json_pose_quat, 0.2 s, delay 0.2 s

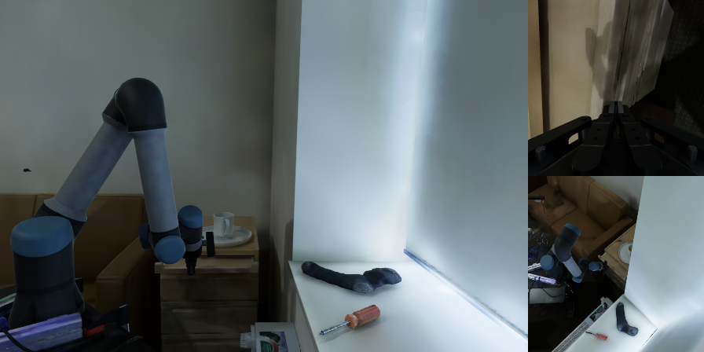R 483 64 165, 33 41 -85, -53 -66 -53, 1. Camera -278 -852 670, 79 61 -13, 61 -79 2
{"arm": {"position": [0.483, 0.064, 0.165], "rotation": [0.259, -0.906, 0.321, -0.092], "gripper": 0.001}}

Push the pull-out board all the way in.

{"arm": {"position": [0.502, 0.079, 0.164], "rotation": [0.259, -0.907, 0.319, -0.093], "gripper": 0.000}}
